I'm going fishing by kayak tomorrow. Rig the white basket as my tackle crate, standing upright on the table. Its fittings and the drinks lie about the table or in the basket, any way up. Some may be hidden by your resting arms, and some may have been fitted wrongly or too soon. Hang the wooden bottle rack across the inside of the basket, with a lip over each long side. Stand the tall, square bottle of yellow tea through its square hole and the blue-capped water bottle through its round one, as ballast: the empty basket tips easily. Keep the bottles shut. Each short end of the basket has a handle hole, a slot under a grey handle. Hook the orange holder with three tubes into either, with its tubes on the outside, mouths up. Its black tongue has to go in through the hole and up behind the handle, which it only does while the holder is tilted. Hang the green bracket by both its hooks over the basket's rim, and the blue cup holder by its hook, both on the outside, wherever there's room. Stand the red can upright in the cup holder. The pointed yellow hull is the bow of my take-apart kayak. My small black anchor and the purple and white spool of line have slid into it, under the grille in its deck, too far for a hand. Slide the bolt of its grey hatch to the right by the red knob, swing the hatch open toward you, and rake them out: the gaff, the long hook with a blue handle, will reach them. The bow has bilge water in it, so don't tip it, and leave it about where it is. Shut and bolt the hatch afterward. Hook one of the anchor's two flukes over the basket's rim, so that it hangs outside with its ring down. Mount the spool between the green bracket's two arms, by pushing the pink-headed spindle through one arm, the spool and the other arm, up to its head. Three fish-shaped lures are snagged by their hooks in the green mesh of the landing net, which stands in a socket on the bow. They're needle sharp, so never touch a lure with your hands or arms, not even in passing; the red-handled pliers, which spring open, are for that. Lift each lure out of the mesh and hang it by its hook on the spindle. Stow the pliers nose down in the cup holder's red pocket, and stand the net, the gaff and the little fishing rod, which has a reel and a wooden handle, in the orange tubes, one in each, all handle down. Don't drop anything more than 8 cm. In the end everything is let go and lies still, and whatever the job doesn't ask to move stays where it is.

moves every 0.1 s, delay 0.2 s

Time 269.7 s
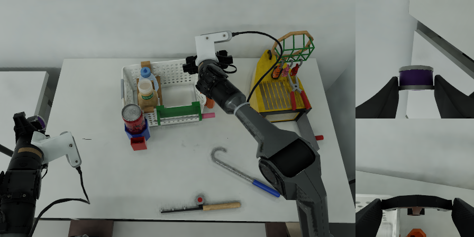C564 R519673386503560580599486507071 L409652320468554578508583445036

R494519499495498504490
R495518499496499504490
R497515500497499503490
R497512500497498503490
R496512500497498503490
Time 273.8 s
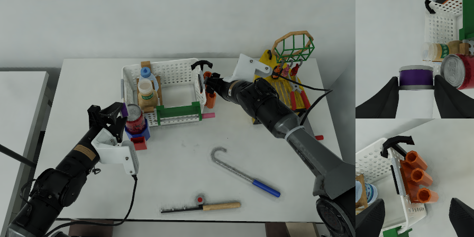C564 R528667354481577560590539478064 L465646325538532587506593463036

R497524479483514519493 L525503501503505492490
R496524483483513518490 L532507500503507491490
R495522486484513517493 L536509500503507491490
R495519489487510514500 L530507500503505492490
R494519490487511513493 L529510501503504494490
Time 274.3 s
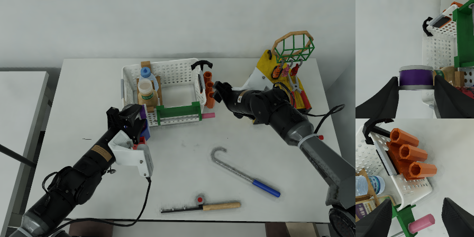C564 R529671346471581551573553457049 L476649325548528583508593464036

R494520491486512514493 L530513501503504494490
R494519492487511513500 L525512501503503495490
R494519492487511514493 L523514501503502496490
R493518492486512515493 L524517502502501497490
R493517493487511513500 L520515502502500497490
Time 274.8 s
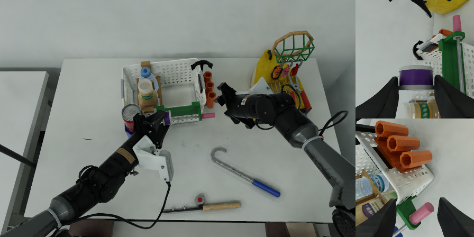C564 R528673342465581546558558442040 L490657325557526578509593463036

R493516492486511514500 L518517504501500499490
R493515492486512515500 L517519506501500499490
R493515492487511514500 L515515505501499499490
R493513492487510514500 L513510506501499499490
R493512492487509513500 L511504508502498498490
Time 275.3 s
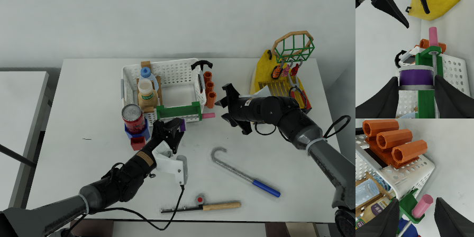C564 R527675340457580543538559429035 L500672326558531575504591460036

R493512492487509512500 L508502508502498498490
R493512492488508510500 L507499507503499498490
R493513492489506509500 L504494505503499497490
R493512492489505509500 L503492504503499497490
R493512492489505509500 L503490504503499496490
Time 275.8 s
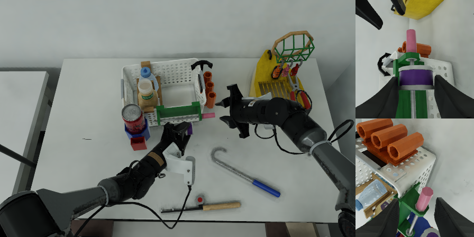C564 R527674339453577543524558422035 L504680328556535575501590457036

R493511492489505509500 L504490504503499496490
R493511491489505509500 L503490504503499496490
R493511490488505509500 L504490504503499496490
R492512491488505509500 L503489504503499496490
R492513492489504508500 L502485503503499496490
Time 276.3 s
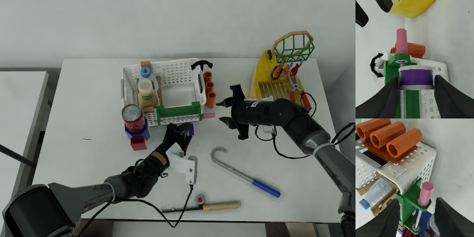C564 R527673338450575543517557420035 L505683329556537575500590456036

R492514492490502506500 L501483502504499496490
R493514493490501505500 L500482501504499496490
R493514493491501504500 L500483501504499496490
R493514493491501504500 L499482502504499496490
R493513494492501503500 L499484502503499496490
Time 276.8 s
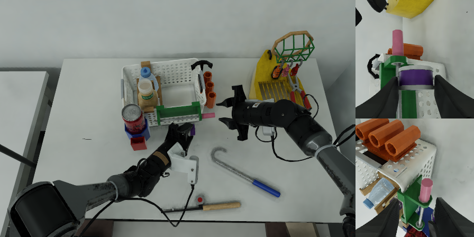C564 R527672337448574543512556418035 L506685329556537574500589455036

R495511495494500502500 L499487501503499497490
R497507496496499501500 L499491501
R497503497 L500495501
R498501498
hold
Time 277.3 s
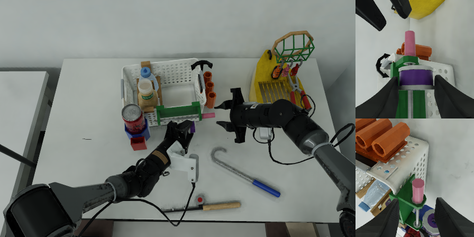C564 R525675336446575538509550414035 L506681330556533576504591458036

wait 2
R497503502
R494507504
R493509506
R492509508
R492507510
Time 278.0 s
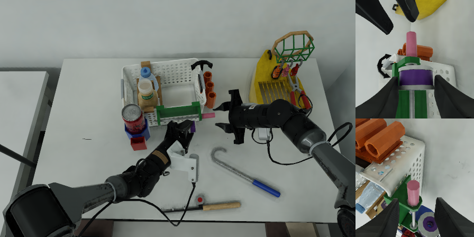C564 R524678336446576536510549413035 L506680330556533576504591458036

R493506510503502500500
R495502509503501500500
R496501509503501501500
R495501508503501501500
R497499508503501500500
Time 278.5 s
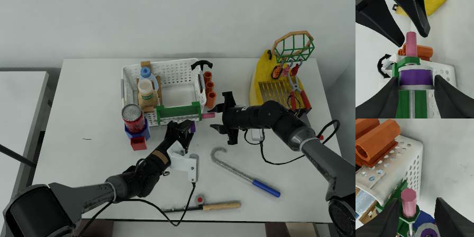C564 R521682337446576535511548413035 L506680330556533576504591458036

R497499508503501500500
R497498507
R497499508503501500500
R496499508503501500500
R497497507503501500500
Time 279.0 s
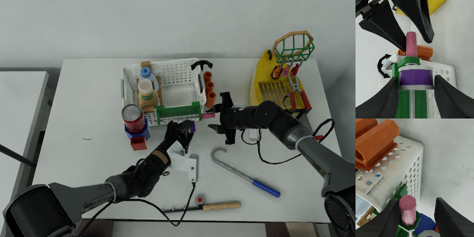C564 R520684338446576536510548413035 L506680330556533576504591458036

R499495506503501501500
R500493506503501501500
R500494506
R500494505
R500494505
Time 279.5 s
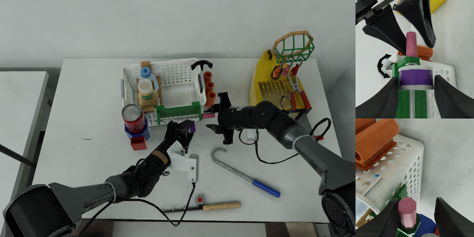C564 R519685339446576536510548413035 L506680330556533576504591458036

R500495504
R500496503
R500497501
R500497501
R500498500
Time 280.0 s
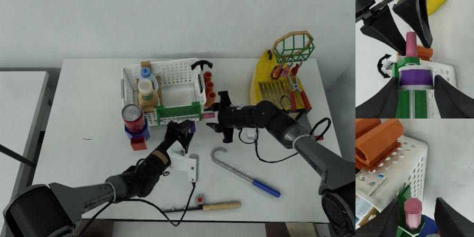C564 R519685340446575537510550414035 L506680330556533576504591458036

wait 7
R500500500
R500500501
R500500501500500500471
R500500501500500500471
R500500501500500500485
R500500500499500500493
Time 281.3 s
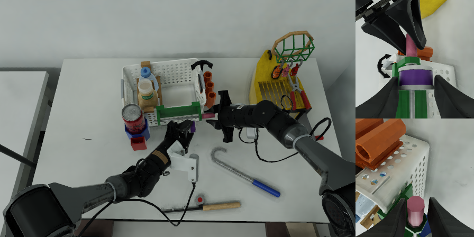C564 R519684340446575538509550414017 L506680330556533576504591458036

R500501500499500500493
R500501500499500500493
R502501500
R503501500
R505502500
R506502500
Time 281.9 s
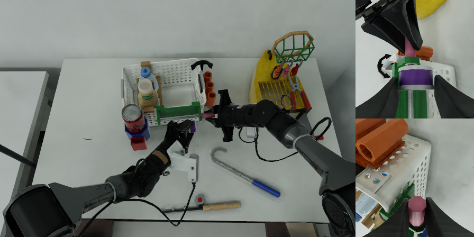C564 R519684340446575538510551414014 L506680330556533576504591458036

R507502500
R507502500
R508502500
R509502500
R509502500
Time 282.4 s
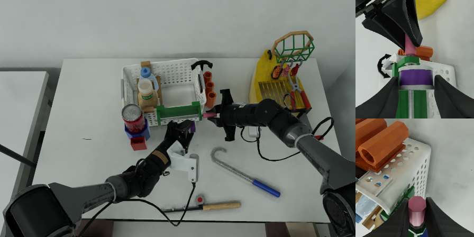C564 R520684341446575538510551414014 L506680330556533576504591458036

R510502499
R510502499
R511502499
R510502499
R510503499
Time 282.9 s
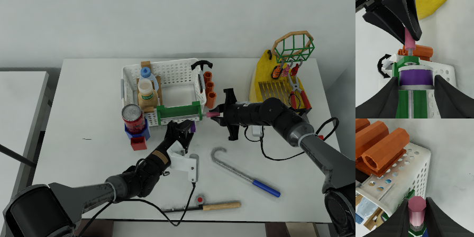C564 R523684341446575538510551414014 L506680330556533576504591458036

R510503499
R510503499
R510503499
R510503498
R510503498
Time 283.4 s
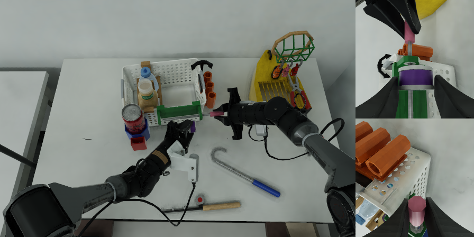C564 R526683342446575538510551415014 L506680330556533576504591458036

R510503499
R508503498
R505503498
R504503497
R503503497
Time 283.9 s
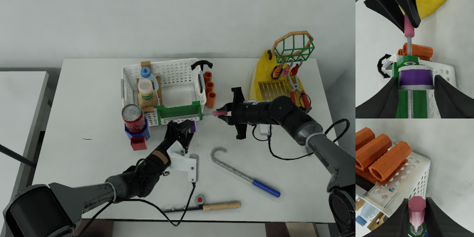C564 R528683342446575538510551415014 L506680330556533576504591458036

R503503497
R503503497
R502503498
R501502498
R501502498
R500502499
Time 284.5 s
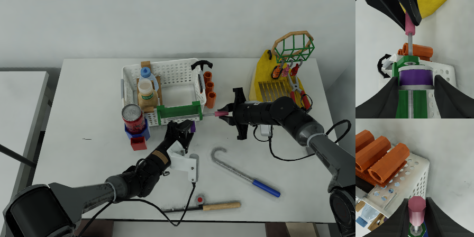C564 R529684342446575538509551414014 L506680330556533576504591458036

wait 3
R502500500
R505500500
R507501501
R508501501
R508501501
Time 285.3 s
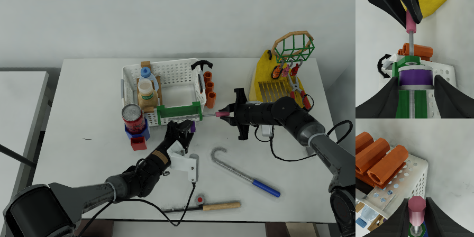C564 R530684342446575538509550414014 L506680330556533576504591458036

R509501501
R509501501
R509501501
R509501501
R510501501
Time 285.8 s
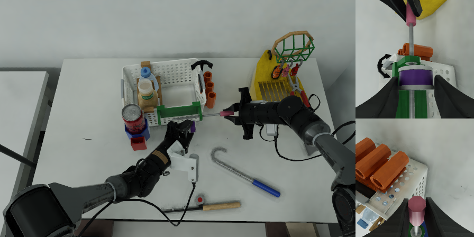C564 R534684342445575538510550414014 L506680330556533576504591458036

R510500501
R510500501
R510501501
R509501501
R509501501
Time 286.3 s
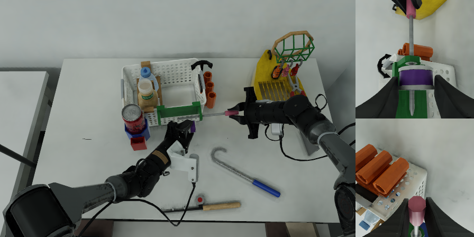C564 R537684342445575538510550414014 L506680330556533576504591458036

R509501501
R510501501
R509501501
R509501501
R509501501
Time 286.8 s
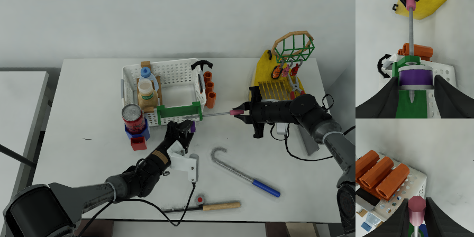C564 R541684343446575538510550414014 L506680330556533576504591458036

R509501501
R509501501
R509501501
R509501501
R509501502
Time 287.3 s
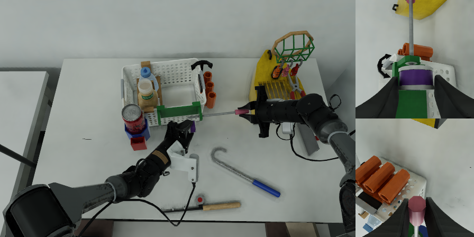C564 R545684343446575538510551414014 L506680330556533576504591458036

R508501502
R507501502
R507501502
R506500502
R506500502
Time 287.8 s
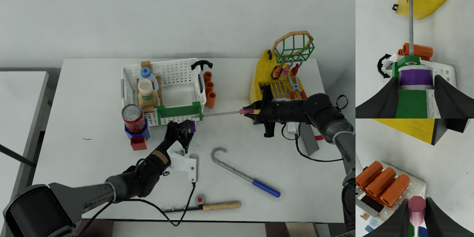C564 R549684344446575539509551414014 L506680330556533576504591458036

R505500502
R505500502
R503500502
hold
R499499502
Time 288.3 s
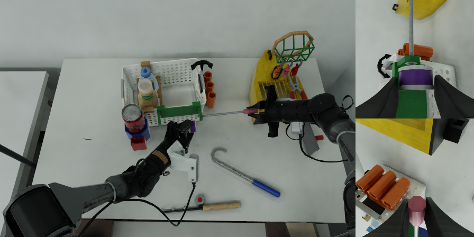C564 R551684344446575539509551414014 L506680330556533576504591458036

R499500502
hold
hold
hold
hold
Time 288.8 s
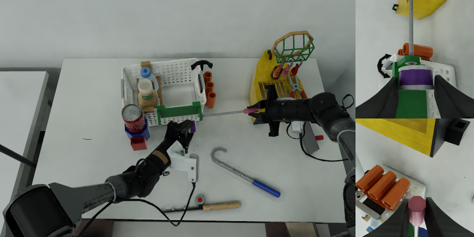C564 R551684344446575538509550414014 L506680330556533576504591458036

hold
L499501502
L499502505
L498502508
L498504510
L498506510
L498507510
L498507510
L498507510
